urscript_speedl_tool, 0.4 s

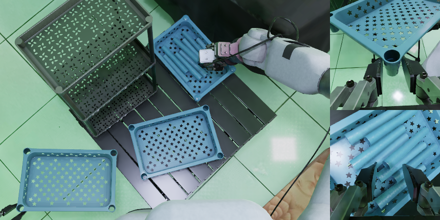R 126 1252 482, -39 89 25, -6 -29 95, 37. L -411 1149 -11, 55 64 54, 71 -1 -71, 24. Camera 1340, 0 97 24, 100 0 0

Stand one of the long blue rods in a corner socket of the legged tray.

speedl(in_tool([0.035, 0.078, 0.059, -0.33, 0.22, 0.57]), a=5) # right
rq_move(157) # right
speedl(in_tool([0.000, 0.000, 0.000, 0.00, 0.00, 0.00]), a=5) # left
rq_move(255) # left
